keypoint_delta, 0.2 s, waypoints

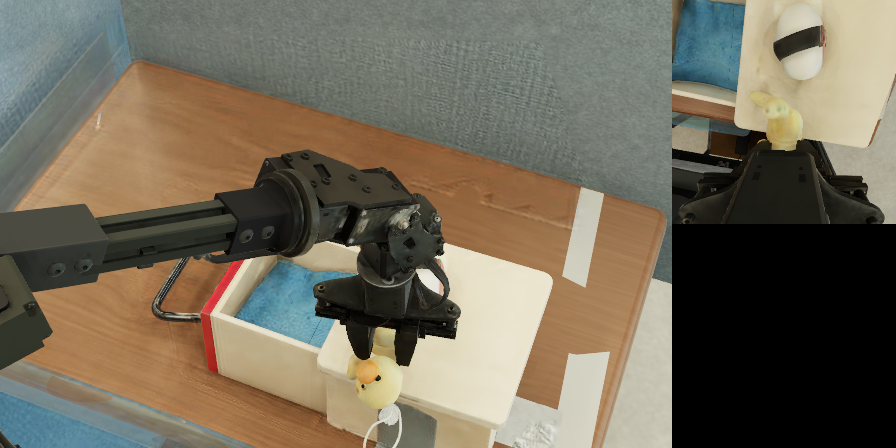R 35 651 446, 0 100 1, 98 0 -19, 18. Camera 800, 0 76 65, 100 0 0

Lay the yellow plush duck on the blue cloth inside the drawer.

R494499509511501497498500502
